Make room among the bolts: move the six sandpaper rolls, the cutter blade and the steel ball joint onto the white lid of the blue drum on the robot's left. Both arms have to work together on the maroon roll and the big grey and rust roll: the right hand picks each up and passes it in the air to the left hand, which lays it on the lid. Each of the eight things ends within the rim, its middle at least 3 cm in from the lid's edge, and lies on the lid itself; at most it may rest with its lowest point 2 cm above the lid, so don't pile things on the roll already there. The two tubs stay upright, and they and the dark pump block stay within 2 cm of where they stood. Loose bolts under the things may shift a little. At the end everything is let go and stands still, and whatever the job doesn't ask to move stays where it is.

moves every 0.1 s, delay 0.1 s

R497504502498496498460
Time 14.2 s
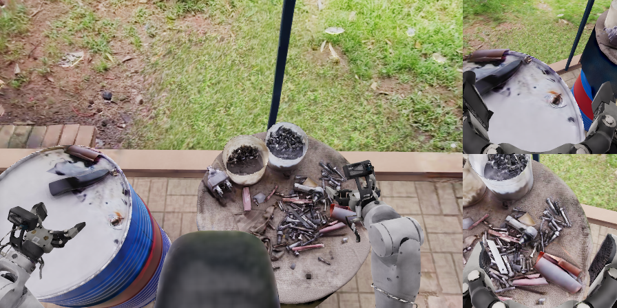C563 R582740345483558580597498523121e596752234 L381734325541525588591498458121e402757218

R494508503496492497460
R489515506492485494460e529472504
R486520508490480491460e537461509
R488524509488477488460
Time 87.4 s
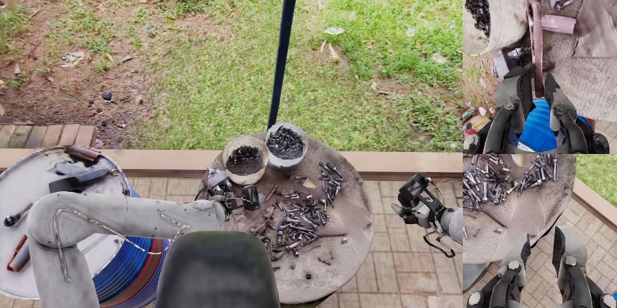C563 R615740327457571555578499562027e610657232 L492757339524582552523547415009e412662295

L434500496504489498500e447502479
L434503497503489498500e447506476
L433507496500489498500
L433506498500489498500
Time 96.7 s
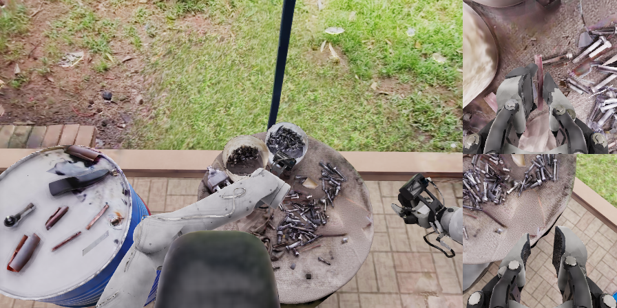C563 R615740327457571555578499562027e610657232 L532776356516593533581506442006e452715297

L500491500e499489504
L500496500e500492503
L499499501
hold
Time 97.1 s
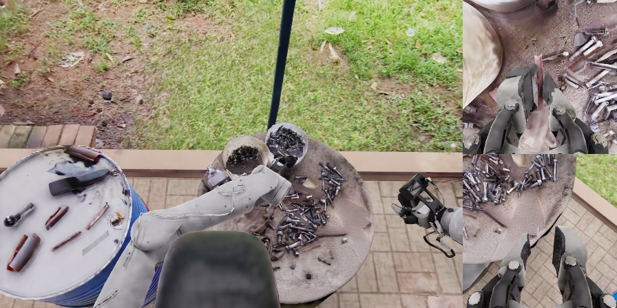C563 R615740327457571555578499562027e610657232 L532772356517593533581506442006e451712298

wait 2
L492496496499501500506
L485493493
L469486487500501500500
L458480481500502500500
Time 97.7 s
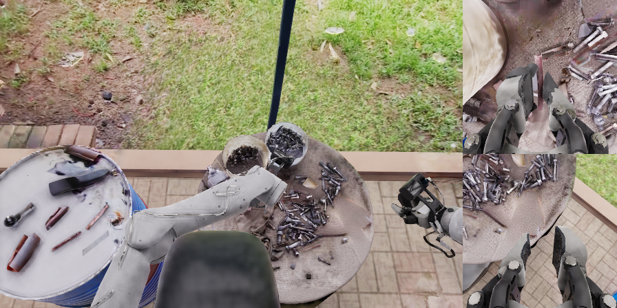C563 R615740327457571555578499562027e610657232 L528770353517593532581506442006e445712300

L448478478501503500500
L445477477501503500500e435483506
L442480477500504500500e434480500
L440483480501504500500
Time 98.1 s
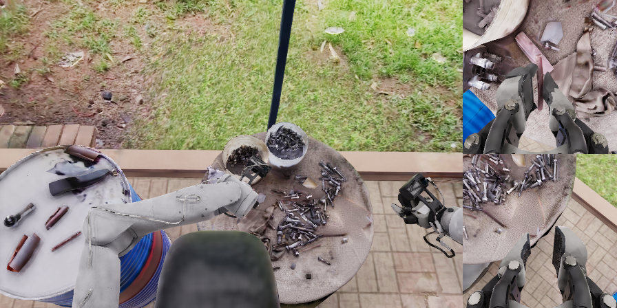C563 R615740327457571555578499562027e610657232 L507762343518593532579505439006e420709301

L437488480500503500500
L437491479500503500500
L436496481500503500500e437487471
L436499481e438486464
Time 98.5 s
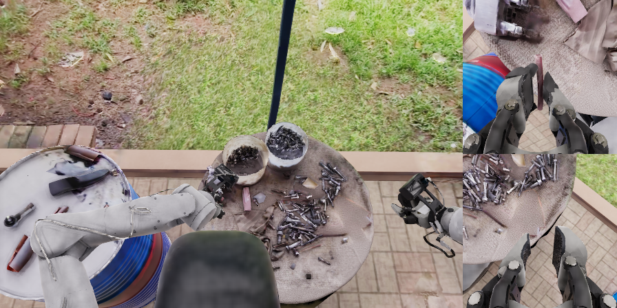C563 R615740327457571555578499562027e610657232 L483757334520593531576506435006e394704293

L435502485500502501500
L436504485500503500500
L435505485500502500500
L434506485500502500500
